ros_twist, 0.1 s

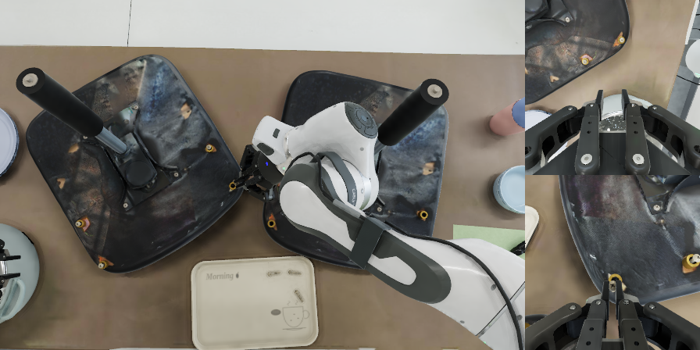R 550 55 105, -20 58 -79, 95 32 0, 9. L 377 439 273, 0 -1 -100, -100 -7 0, 26. Camera 450 15 874, 15 -1 -99, 1 -100 1

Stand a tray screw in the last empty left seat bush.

right_twist: {linear: {x: 0.000, y: 0.000, z: 0.000}, angular: {x: 0.00, y: 0.00, z: 0.00}}
right_gripper: {position: 0.000}
left_twist: {linear: {x: 0.000, y: 0.000, z: 0.000}, angular: {x: 0.00, y: 0.00, z: 0.00}}
left_gripper: {position: 0.026}
